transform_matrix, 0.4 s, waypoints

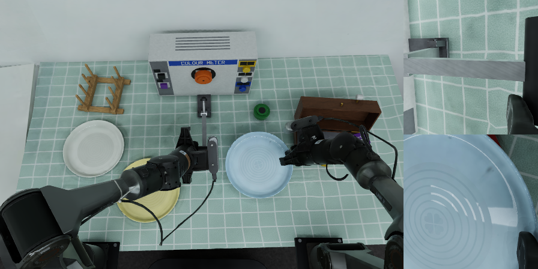R 263 -231 81, 28 28 -92, 34 -92 -18, 3. L 278 32 86, 52 -22 -82, -84 0 -54, 18. Camera 3 -5 858, 38 2 -92, 0 -100 -2
right matrix: 0.898 0.336 0.283 0.263 0.256 -0.924 0.283 -0.231 0.357 -0.181 -0.916 0.081; gripper: 0.003
left matrix: -0.120 -0.843 0.524 0.278 -0.976 0.005 -0.217 0.032 0.180 -0.537 -0.824 0.086; gripper: 0.018

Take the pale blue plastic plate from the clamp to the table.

right matrix: 0.956 0.284 0.070 0.219 0.240 -0.900 0.365 -0.227 0.167 -0.332 -0.928 0.048; gripper: 0.000
left matrix: -0.119 -0.851 0.511 0.274 -0.971 -0.007 -0.237 0.026 0.206 -0.525 -0.826 0.086; gripper: 0.000
